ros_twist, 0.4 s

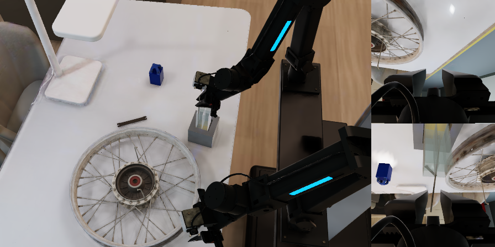R 308 -111 196, 70 1 -72, 1 100 2, 17. L 274 332 239, 63 29 -72, -41 91 0, 25. Camera 246 607 1218, 8 -52 -85, -99 -15 0

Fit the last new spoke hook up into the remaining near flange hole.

right_twist: {linear: {x: 0.000, y: 0.000, z: 0.001}, angular: {x: 0.01, y: -0.02, z: 0.00}}
right_gripper: {position: 0.000}
left_twist: {linear: {x: 0.000, y: 0.000, z: 0.000}, angular: {x: 0.00, y: 0.00, z: 0.00}}
left_gripper: {position: 0.026}
